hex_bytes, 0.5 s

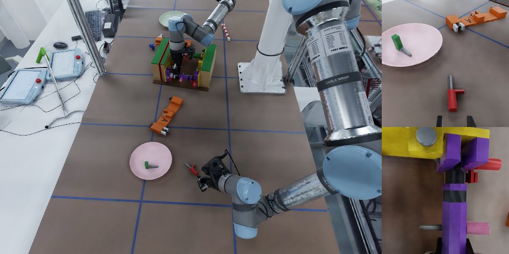R -81 963 1054, 1 98 -21, -21 -20 -96, 31. L 50 959 422, -45 74 50, 75 0 66, 36. Camera 1026, 0 82 58, 100 0 0

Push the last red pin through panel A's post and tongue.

800800800800800800FFE80680292F7EB7F07FC965
